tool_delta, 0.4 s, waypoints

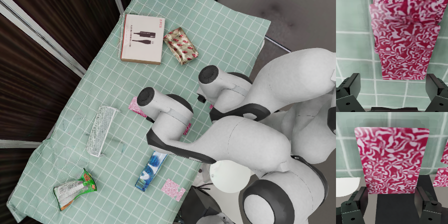R 251 1097 157, 39 89 -23, 53 -1 85, 52. L 56 1096 82, 39 89 -25, 48 3 88, 74. Camera 1126, 0 99 14, 100 0 0

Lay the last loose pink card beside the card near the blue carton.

R506502506501500500522 L503511497497501500501
